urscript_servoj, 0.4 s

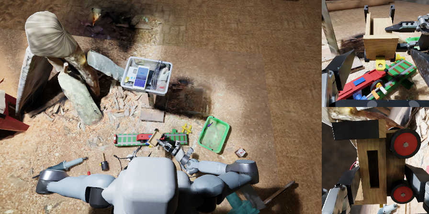R joints -31 37 -73 98 119 30 -42, 327 -4 284, 57 82 0, 28 -20 -94, 57. L joints 55 -24 65 -119 -12 -30 -51, 252 74 316, 81 -56 -17, -57 -82 0, 74. Camera 25 -30 1568, 40 1 -92, 3 -100 0
servoj([-0.5494, 0.6416, -1.2766, 1.7083, 2.0723, 0.5234, -0.7272]) # right
rq_move(112) # right
servoj([0.9550, -0.4172, 1.1412, -2.0847, -0.2069, -0.5291, -0.8917]) # left
rq_move(69) # left

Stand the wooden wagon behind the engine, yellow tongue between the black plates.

servoj([-0.5492, 0.6416, -1.2763, 1.7079, 2.0723, 0.5234, -0.7287]) # right
rq_move(216) # right
servoj([0.9211, -0.4603, 1.1208, -2.0647, -0.2627, -0.4984, -0.8578]) # left
rq_move(67) # left
